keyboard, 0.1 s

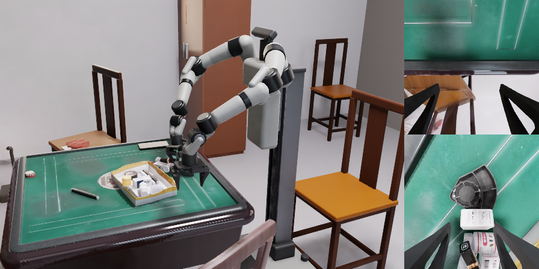R -102 789 1788, 13 99 -7, -50 0 -86, 62. L -46 712 1398, 0 100 0, 94 0 33, 89. Camera 840, 0 34 94, 100 0 0

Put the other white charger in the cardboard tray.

R> f5
